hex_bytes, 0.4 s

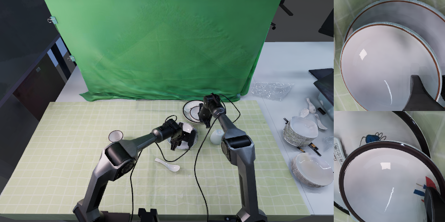R 192 820 602, -4 98 20, 19 20 -96, 8. L 56 824 483, 16 94 31, -34 34 -88, 26. Camera 875, -1 77 64, 100 1 0

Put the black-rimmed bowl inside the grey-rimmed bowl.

7F378E5978D28017F8FFF7F88028047F5800800B71
